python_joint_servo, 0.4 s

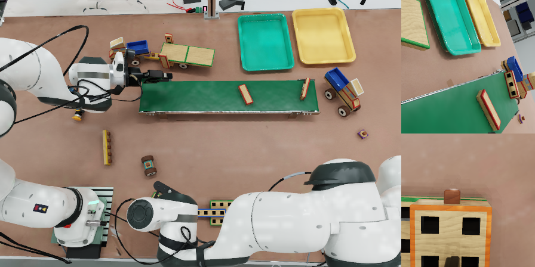R joints 99 43 -9 -90 8 131 115, -33 174 73, 0 -1 -100, -46 -89 1, 0. L joints -11 16 -8 -134 -104 125 82, 499 175 176, 19 -91 -37, -30 -41 86, 55. Camera -22 4 1024, 31 4 -95, 1 -100 -4
right.servo_j([1.733, 0.748, -0.155, -1.564, 0.141, 2.288, 2.014])
right.gripper.move(0.000)
left.servo_j([-0.184, 0.282, -0.138, -2.334, -1.815, 2.179, 1.425])
left.gripper.move(0.055)

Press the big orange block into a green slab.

right.servo_j([1.729, 0.766, -0.151, -1.566, 0.142, 2.317, 2.009])
